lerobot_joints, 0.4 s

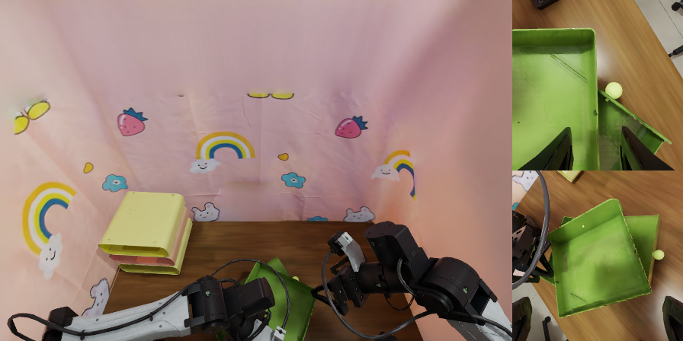R joints 37 56 80 -77 -22 9, 127 -129 305, 21 64 -74, 64 -66 -39, 98. L joints -74 73 65 -60 19 42, 28 25 176, -21 -43 -88, -88 48 -3, 36. Camera -71 47 878, 69 -2 -72, -1 -100 2
{"right_j1.pos": 37.4, "right_j2.pos": 56.3, "right_j3.pos": 80.2, "right_j4.pos": -77.0, "right_j5.pos": -22.5, "right_j6.pos": 8.6, "right_grip.pos": 100, "left_j1.pos": -73.5, "left_j2.pos": 73.2, "left_j3.pos": 65.3, "left_j4.pos": -60.3, "left_j5.pos": 18.6, "left_j6.pos": 42.2, "left_grip.pos": 37}

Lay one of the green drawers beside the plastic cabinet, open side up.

{"right_j1.pos": 37.4, "right_j2.pos": 56.3, "right_j3.pos": 80.2, "right_j4.pos": -77.0, "right_j5.pos": -22.5, "right_j6.pos": 8.6, "right_grip.pos": 100, "left_j1.pos": -76.2, "left_j2.pos": 75.8, "left_j3.pos": 60.6, "left_j4.pos": -52.9, "left_j5.pos": 17.6, "left_j6.pos": 39.3, "left_grip.pos": 37}
